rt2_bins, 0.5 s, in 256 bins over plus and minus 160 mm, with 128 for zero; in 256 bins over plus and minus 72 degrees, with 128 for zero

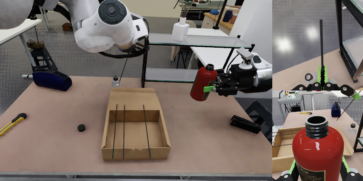R 421 -262 221, 9 97 -24, 100 -9 0, 70. L 618 36 255, 76 -11 -64, -30 -94 -19, 3. Camera -54 20 554, 78 -3 -62, 0 -100 4

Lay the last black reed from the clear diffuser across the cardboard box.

0 128 128 128 128 128 128 169 25 95 95 135 166 147 255
